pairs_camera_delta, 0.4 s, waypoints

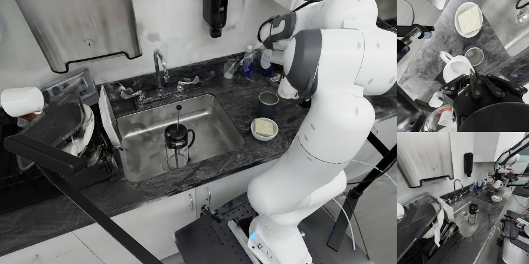R 352 -227 1068, 5 55 83, -90 -33 27, 5. Camera 863, 0 -66 -75

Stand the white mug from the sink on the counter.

position x=+84 y=+10 z=+100 rotation rx=-6.9 ry=+10.9 rz=+17.7 grip=-5
